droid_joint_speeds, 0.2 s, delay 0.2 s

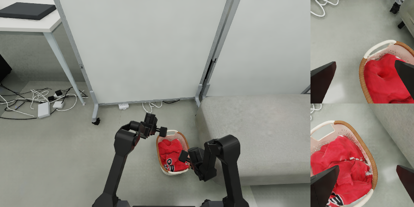R joints 23 131 25 52 19 41, 315 -178 259, 64 -9 -77, -35 -92 -18, 85. L joints -19 148 83 13 10 -6, 511 45 260, 53 -36 -77, -34 -92 20, 85. Camera -62 79 1182, 66 -2 -75, 0 -100 3

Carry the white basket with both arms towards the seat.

done
